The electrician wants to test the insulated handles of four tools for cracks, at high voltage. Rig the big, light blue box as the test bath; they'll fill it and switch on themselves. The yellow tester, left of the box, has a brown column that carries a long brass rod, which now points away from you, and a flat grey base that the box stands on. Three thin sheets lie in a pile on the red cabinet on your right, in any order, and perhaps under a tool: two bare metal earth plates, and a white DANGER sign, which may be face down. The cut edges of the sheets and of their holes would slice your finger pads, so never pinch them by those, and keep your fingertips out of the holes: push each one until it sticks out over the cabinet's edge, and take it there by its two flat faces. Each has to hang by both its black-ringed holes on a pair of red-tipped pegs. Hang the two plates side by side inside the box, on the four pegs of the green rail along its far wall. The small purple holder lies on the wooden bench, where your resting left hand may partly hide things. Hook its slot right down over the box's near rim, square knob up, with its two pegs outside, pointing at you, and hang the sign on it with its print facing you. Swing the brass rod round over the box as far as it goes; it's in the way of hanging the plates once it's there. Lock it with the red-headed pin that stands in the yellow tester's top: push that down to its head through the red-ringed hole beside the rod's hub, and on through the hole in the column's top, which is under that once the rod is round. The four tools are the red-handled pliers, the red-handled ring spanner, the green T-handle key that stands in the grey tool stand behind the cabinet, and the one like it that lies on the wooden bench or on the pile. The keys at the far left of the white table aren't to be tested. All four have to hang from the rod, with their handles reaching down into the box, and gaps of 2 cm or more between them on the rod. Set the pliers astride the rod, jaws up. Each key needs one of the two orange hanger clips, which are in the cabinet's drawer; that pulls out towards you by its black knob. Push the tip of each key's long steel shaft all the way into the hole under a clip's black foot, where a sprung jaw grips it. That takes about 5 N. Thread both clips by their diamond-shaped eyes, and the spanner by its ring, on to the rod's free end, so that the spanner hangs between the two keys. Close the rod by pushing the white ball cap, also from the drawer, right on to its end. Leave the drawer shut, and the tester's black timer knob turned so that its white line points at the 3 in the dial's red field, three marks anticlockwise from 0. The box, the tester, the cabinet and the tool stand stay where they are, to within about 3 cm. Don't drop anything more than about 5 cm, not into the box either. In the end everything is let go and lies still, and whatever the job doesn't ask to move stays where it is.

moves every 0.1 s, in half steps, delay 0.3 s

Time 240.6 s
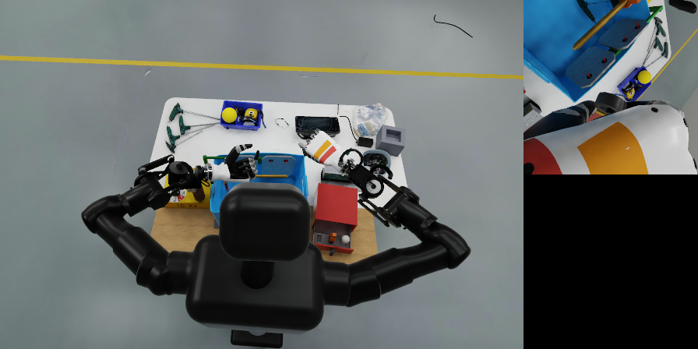C560 R539719401450579535436439546031e617692310 L496714400561462570558581493031e392706337

R490532495477508512490 L423502504500486502500
R490534493477506512490 L423502504500486500500
R492538495479506511490e497524508 L425502505500486500500
R492544495477508510490e497526508 L425504505498486500500
R492544495477508512490 L425502505500486500500
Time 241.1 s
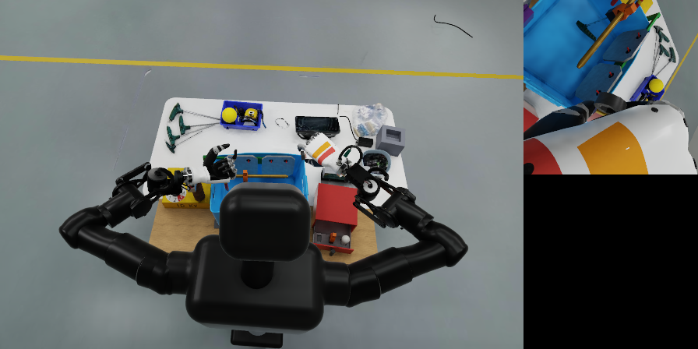C560 R537725400443578524447442561031e617694312 L477715401552462576559581500031e384700325

R492546495479506512490 L425502505500486502500
R492552495477508510490 L423502504500486502500
R492554495477508510490 L423502504500486500500e493478461
R490558495475506510490 L454504503500490500500
R492560495475508510490 L482514501496496502500
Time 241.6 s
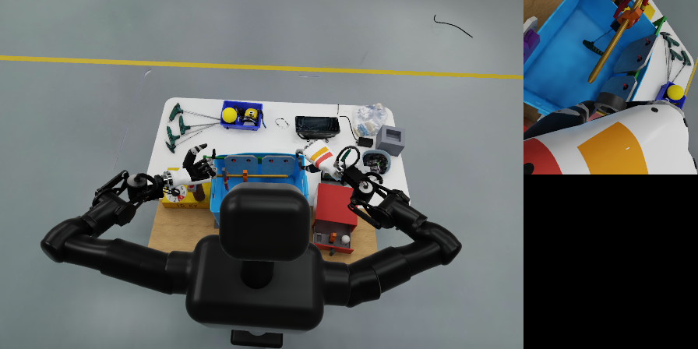C560 R536735399436576514457450575031e616699314 L459715401543462582559581506031e380694315

R492554495479508511490
R494532496487504507490
R494526498490502505490 L500496502
R494528498490502505490 L500496502
R494530496488502505490 L500496500
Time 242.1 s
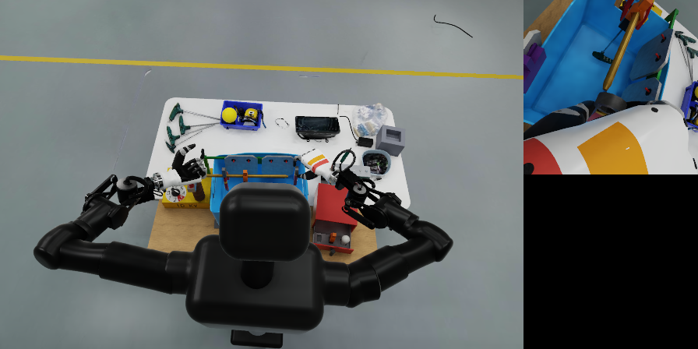C560 R535748398431572504466462586031e615704317 L451716402539463584558581509031e379691310

R494524496490502503490
R496518498492502503490
R496518498494502504490
R496518496494502504490
R494516496494502504490
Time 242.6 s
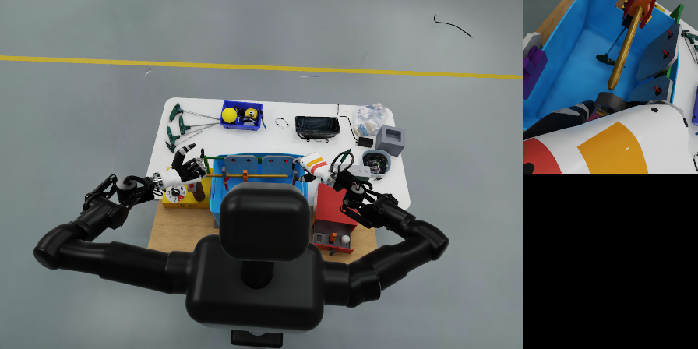C560 R534753398428570501469467589031e614706319 L451716402539463584558581509031e379691310

R496516498494502502490
R498512498
R498508498
R498506498
R496504498
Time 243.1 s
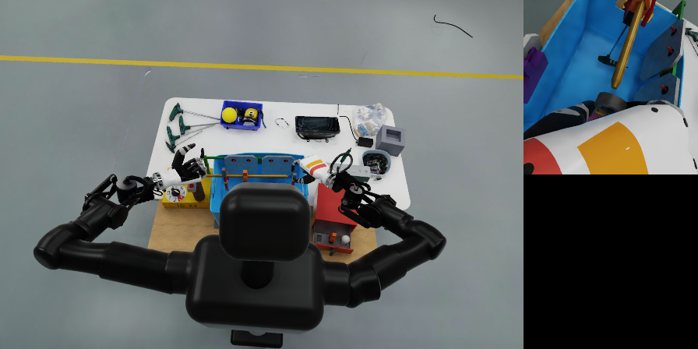C560 R534756398427568499471471591031e613707319 L451716402539463584558581509031e379691310

R496504498
R498504496
R500504498
hold
hold
hold
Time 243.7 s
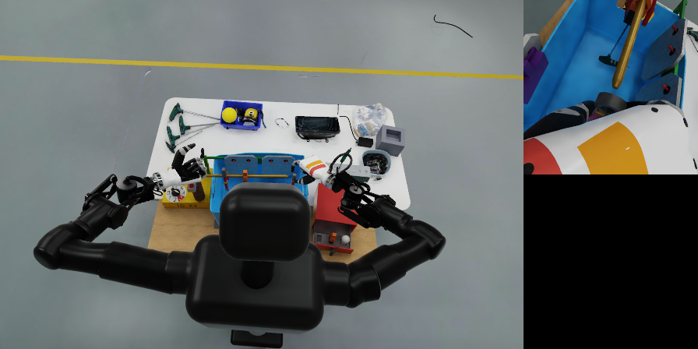C560 R533757398427568498471471591031e613708320 L451716402539463584558581509031e379691310

R490504499498506504490
R484506499498512506490
R484504497500508504490
R486502499
R486500501
R490498499
R488496501
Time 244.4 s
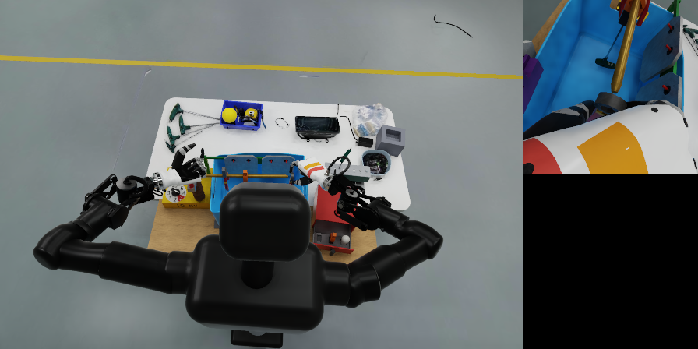C560 R531758398425566502478472593031e612710320 L451716402539463584558581509031e379691310

R486496503
R488496501
R494496500
R498496500
R500496502
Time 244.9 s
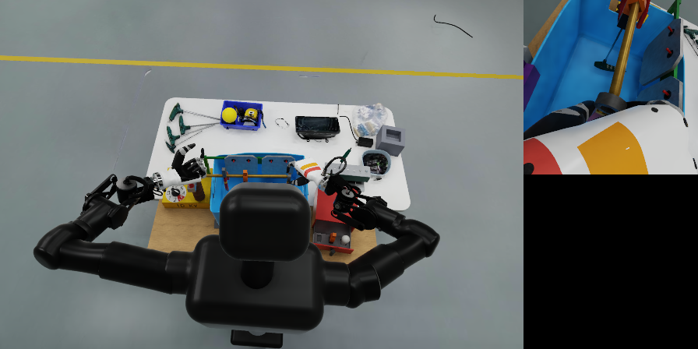C560 R529758398425566502478472593031e611711322 L451716402539463584558581509031e379691310

R500496502
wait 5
R490500501500502498490
R480500501500504498490
R460500497
R450500498
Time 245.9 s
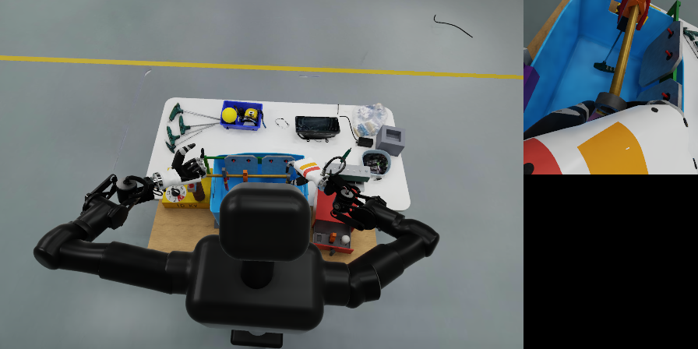C560 R528758398426567503478472593031e611711322 L451716402539463584558581509031e379691310

R442498498
R440498498
R440500498
R446500498
R462500499
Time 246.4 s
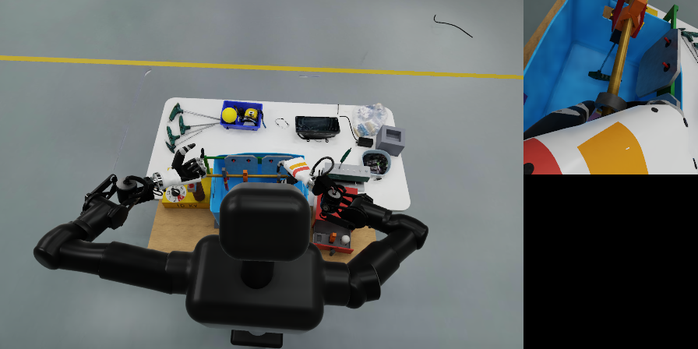C560 R518758398426567504479472594031e606714328 L451716402539463584558581509031e379691310

R470500500
R472500502
R474500500
R480500501
R482500501
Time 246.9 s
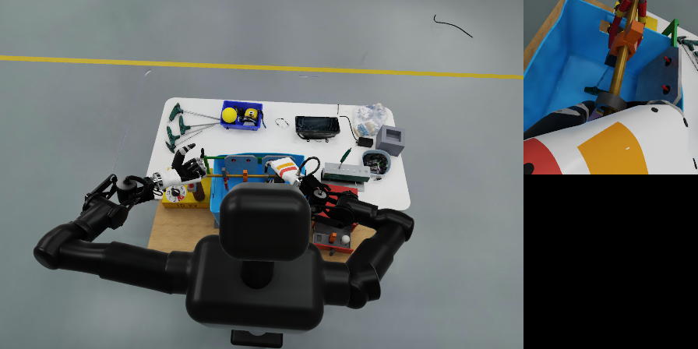C560 R507758398426567503479472594031e599717334 L451716402539463584558581509031e379691310

R486500501
R488502497
R488502497
R486500495
R490500497
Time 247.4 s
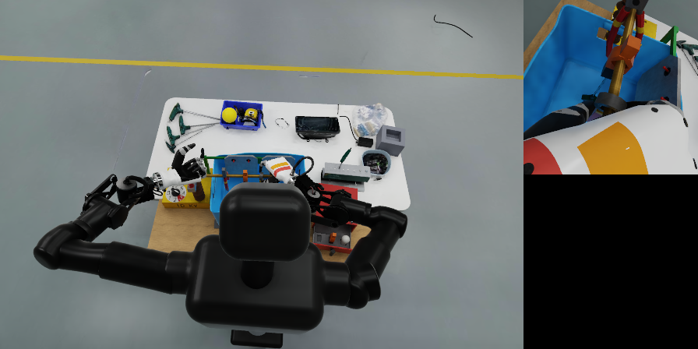C560 R503758398426567503479472594031e596718337 L451716402539463584558581509031e379691310

R494500498
hold
hold
hold
hold
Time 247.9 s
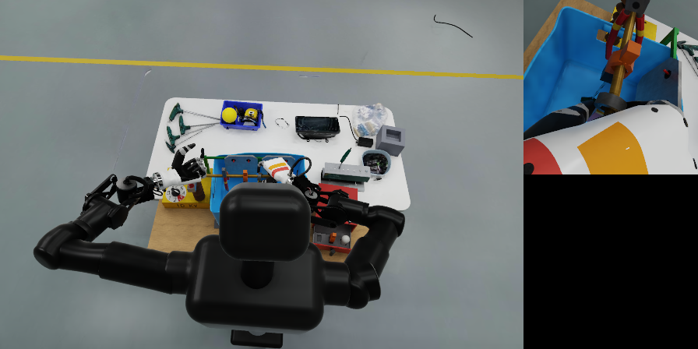C560 R501758398426567504479472594031e594719337 L451716402539463584558581509031e379691310

R500500500500500500522
R504498500500500500522
R504498500500500500526
R504500502498500500514
R528480502500500498507
R554458502
R570462509507496492500
R573476517509490485500
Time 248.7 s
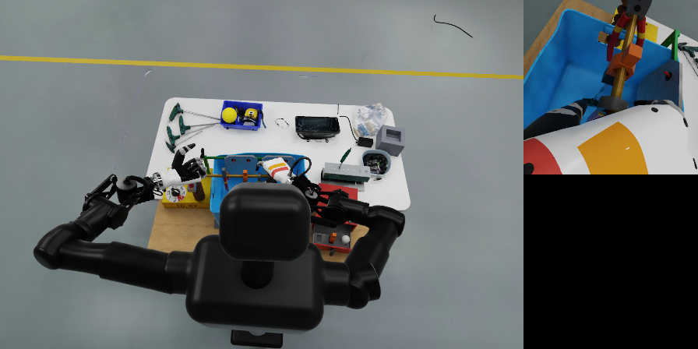C560 R502757397426567503478472594050e596718337 L451716402539463584558581509031e379691310

R577484522509490481500
R578484524511492481496
R578488524511492481500
R578490524509492481500
R553494518507496488500
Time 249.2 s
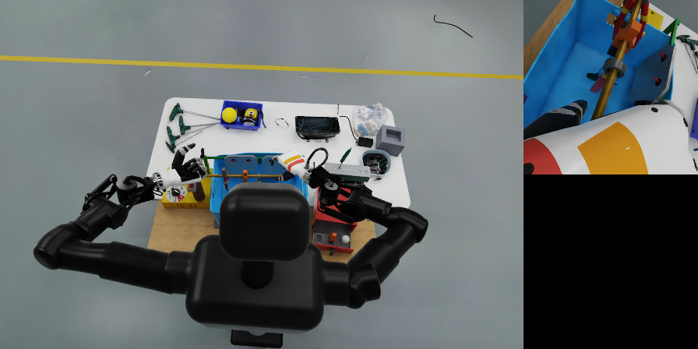C560 R517750399433574501468469589050e605708330 L451716402539463584558581509031e379691310

R553500520507498488500
R563506521507494484500
R576508528509494481500
R549504518505498488500
R549510518505500488500
